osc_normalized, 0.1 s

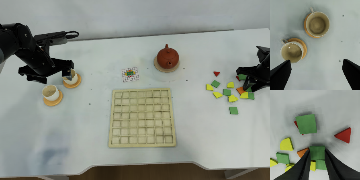R 392 -386 16, -5 18 -98, -18 -97 -17, 24. L 411 288 120, 17 -2 -99, 6 -100 3, 83. Camera 20 -2 630, 54 4 -84, -3 -100 -7

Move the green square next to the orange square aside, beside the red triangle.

[-0.031, -0.062, 0.044, -0.059, -0.019, -0.006, 0.74, 0.000, 0.000, 0.000, 0.000, 0.000, 0.000, -0.68]
